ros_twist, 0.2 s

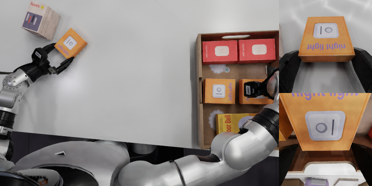R 197 -463 52, -1 -20 -98, 100 -2 -1, 77. L 330 141 17, 64 -61 -47, -68 -73 2, 64. Camera 147 -198 740, 7 13 -99, 1 -99 -13

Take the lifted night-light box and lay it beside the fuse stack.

right_twist: {linear: {x: 0.000, y: 0.001, z: -0.003}, angular: {x: 0.00, y: 0.00, z: 0.00}}
right_gripper: {position: 0.078}
left_twist: {linear: {x: -0.001, y: 0.009, z: 0.001}, angular: {x: -0.07, y: 0.02, z: 0.08}}
left_gripper: {position: 0.050}
